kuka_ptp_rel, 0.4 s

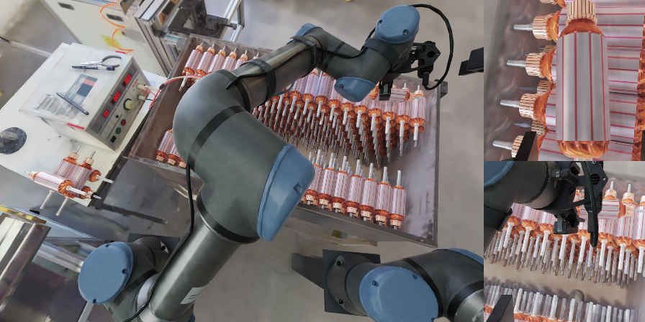R joints -73 -53 -112 -76 81 15, 373 -375 484, 51 -2 -86, -3 -100 1, 88. L joints -128 -140 -60 -44 79 55, 592 -402 171, 22 -42 -88, -96 7 -27, 65. Camera 82 -8 793, 34 7 -94, 8 -100 -4

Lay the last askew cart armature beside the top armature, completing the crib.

L: PTP_REL {A1 -1.60, A2 -7.29, A3 8.24, A4 -0.65, A5 0.72, A6 -1.45}
L: GRIP(65.4)
